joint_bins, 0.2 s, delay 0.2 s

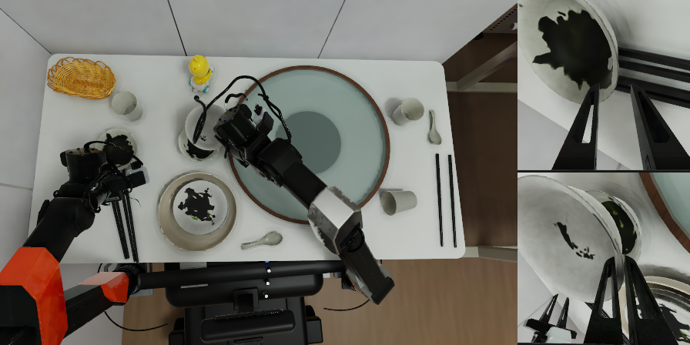R joints 47 135 -132 53 3 87, 356 52 117, 36 44 -82, -53 -63 -57, 6. L joints -3 90 -47 20 5 80, 289 343 66, 47 9 -88, -86 -15 -48, 25. Camera 150 7 853, 17 -5 -98, -1 -100 5

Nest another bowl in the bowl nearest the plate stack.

128 128 128 128 128 128 0 128 128 128 128 128 128 74
